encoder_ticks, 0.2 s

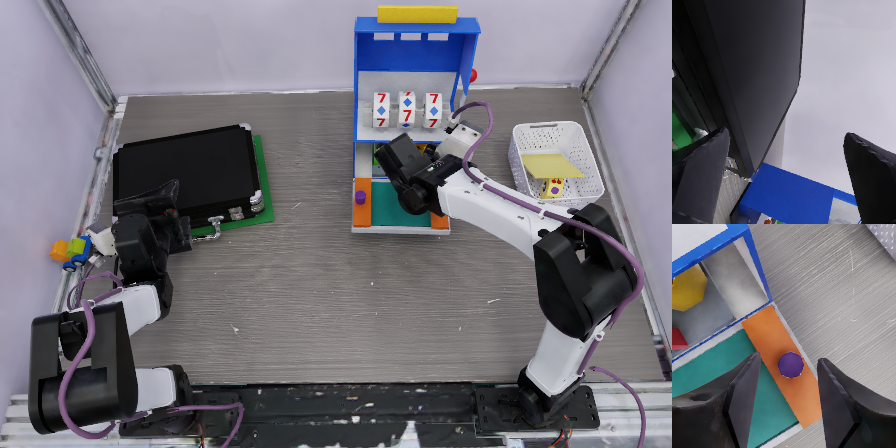R joints 35 101 74 -39 50 60, 379 -175 132, 65 -47 -59, -59 -81 0, 42. L joints 10 76 18 37 -2 -90, 365 333 122, 91 18 -37, 36 7 93, 84. Camera -168 15 970, 49 1 -87, -1 -100 -2
2442,3198,2885,1608,2619,2732,42,2157,2910,2249,2465,2029,1026,84

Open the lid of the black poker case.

2452,3175,2910,1532,2608,2730,43,2157,2910,2249,2465,2029,1026,85
